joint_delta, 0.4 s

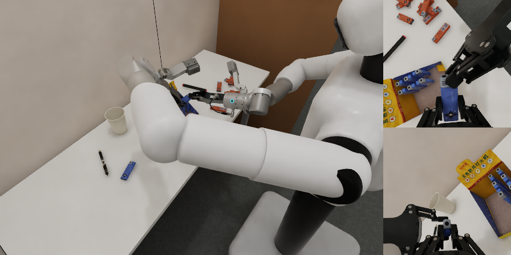R joints 57 23 -84 -113 82 -43 -68, 482 35 215, 94 25 -24, -3 -62 -78, 11. L joints -109 31 118 -65 -52 -11 -63, 507 66 199, -3 -62 -79, -88 39 -27, 24. Camera 64 535 750, 44 -51 -74, -77 -64 -1

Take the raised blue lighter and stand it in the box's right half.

R500500500500499500500489 L484512501502493496479516
